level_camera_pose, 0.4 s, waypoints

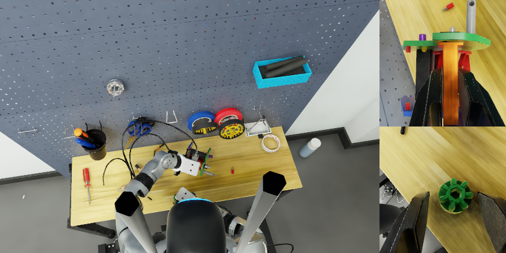R -36 1112 211, -65 64 41, 54 0 84, 47. L 28 996 323, 66 73 19, -26 46 -85, 13. Camera 1128, 1 90 43, 100 -1 0
R491778303435564541554500584047 L507749331566573519474546415013

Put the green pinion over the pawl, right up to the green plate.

R491779304436564542554499584018 L507749331565573519474545415000
